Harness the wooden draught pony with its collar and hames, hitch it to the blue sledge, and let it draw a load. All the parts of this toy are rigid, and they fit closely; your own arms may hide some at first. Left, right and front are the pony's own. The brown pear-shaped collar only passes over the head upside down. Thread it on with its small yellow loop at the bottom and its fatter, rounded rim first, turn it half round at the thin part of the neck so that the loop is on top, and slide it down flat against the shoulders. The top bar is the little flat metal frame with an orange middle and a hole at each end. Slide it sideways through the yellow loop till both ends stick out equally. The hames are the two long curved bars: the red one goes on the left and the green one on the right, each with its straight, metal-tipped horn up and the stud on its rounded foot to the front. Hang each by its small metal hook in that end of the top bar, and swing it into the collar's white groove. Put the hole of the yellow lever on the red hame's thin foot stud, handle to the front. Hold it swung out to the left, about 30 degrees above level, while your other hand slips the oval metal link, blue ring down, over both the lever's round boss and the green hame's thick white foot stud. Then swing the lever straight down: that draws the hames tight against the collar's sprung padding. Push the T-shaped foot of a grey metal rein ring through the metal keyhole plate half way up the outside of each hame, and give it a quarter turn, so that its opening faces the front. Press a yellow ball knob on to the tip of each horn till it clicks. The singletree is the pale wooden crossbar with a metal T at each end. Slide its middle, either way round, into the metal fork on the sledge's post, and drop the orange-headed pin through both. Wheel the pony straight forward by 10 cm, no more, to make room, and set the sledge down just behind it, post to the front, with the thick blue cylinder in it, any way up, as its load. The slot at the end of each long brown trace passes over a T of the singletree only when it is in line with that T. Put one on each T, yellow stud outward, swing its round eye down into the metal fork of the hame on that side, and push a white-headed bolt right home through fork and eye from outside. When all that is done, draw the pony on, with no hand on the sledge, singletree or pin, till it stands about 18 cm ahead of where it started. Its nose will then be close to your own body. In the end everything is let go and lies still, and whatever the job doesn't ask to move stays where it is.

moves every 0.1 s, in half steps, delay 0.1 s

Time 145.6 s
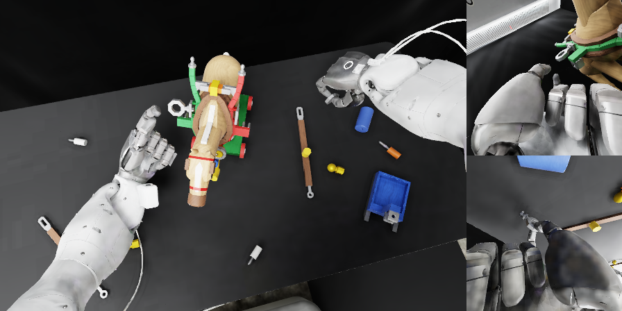C571 R559667353506599509555504416005e579572268 L457635318558427535510549587017e439605221

R500510498
R500508498
R499508498
R499508498
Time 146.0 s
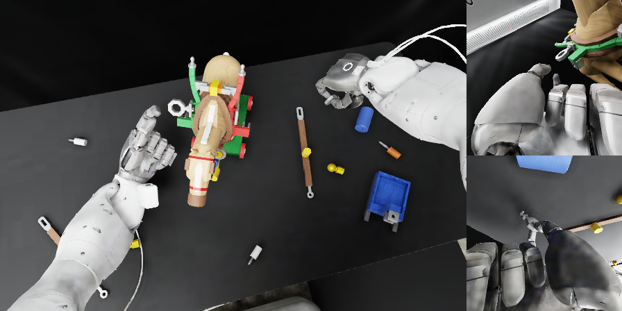C571 R559668353505599509555504416005e579574268 L457635318558427535510549587017e439605221

R499508498
R499506498
R499508498500502502497
R500508500
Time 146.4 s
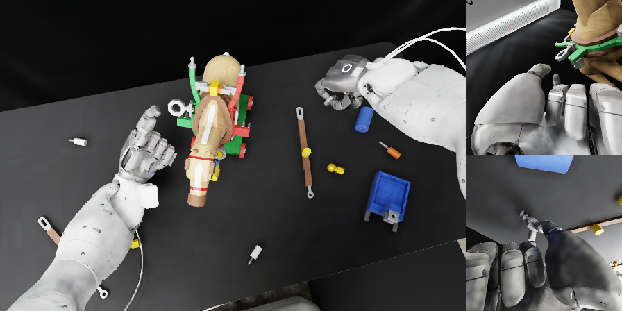C571 R559670353505600508555504416005e579575268 L457635318558427535510549587017e439605221

R500508500
R499506498
R499504498
hold
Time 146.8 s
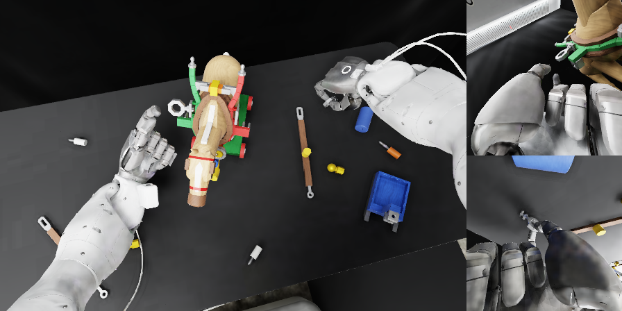C571 R559671353505600509554505416005e579577267 L457635318558427535510549587017e439605221

hold
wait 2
R500500498498500500516
R500500498500500500516
R500500500500500500511
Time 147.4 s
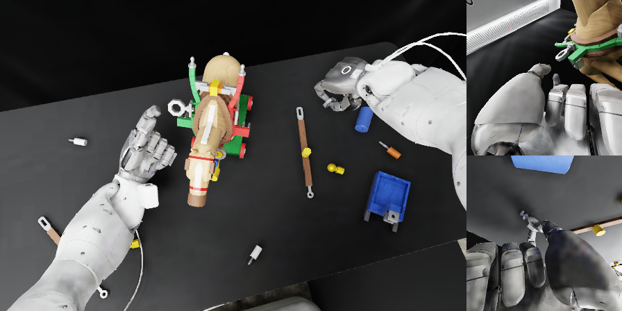C571 R559671352505600508554504416010e579577267 L457635318558427535510549587017e439605221

hold
hold
hold
hold
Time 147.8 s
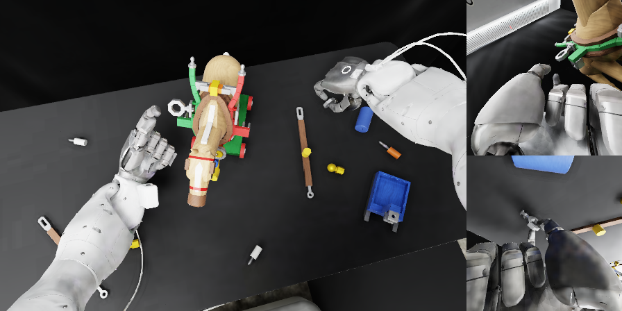C571 R559671353505600508554504416017e579576267 L457635318558427535510549587017e439605221

R495484503
R493470504
R491454510
R491446512
R496466509
